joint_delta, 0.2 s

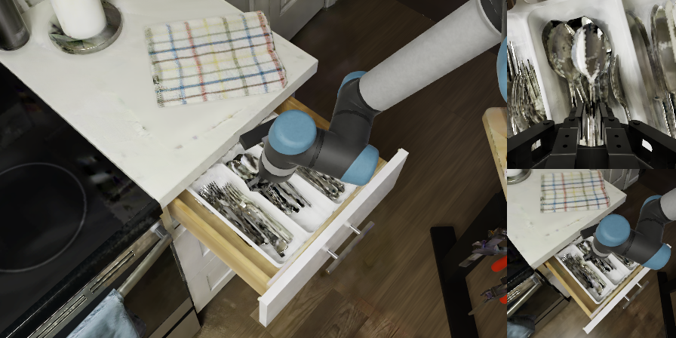R joints -198 -38 96 -159 -99 40, 681 -117 -125, 13 -21 -97, -85 -52 0, 15. Camera 715 465 877, 0 -52 -85, -100 1 -1

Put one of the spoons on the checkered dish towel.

R500500500499500500499
